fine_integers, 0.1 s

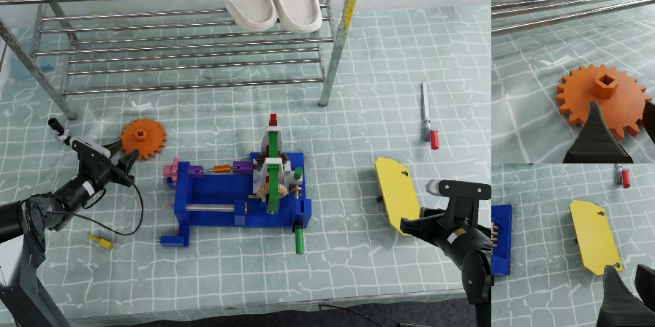R 203 -333 208, 60 -12 -79, -17 -98 2, 22. L 446 261 42, 79 -50 -37, -53 -85 1, 42. Camera -8 -1 899, 43 -1 -90, -5 -100 -1
20344,-33258,20778,28981,-2432,9774,2197,44636,26148,4177,22765,-6505,15424,4203

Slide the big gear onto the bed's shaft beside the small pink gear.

20349,-33273,20755,28977,-2428,9754,2262,44827,26172,4724,22498,-6567,15686,4298
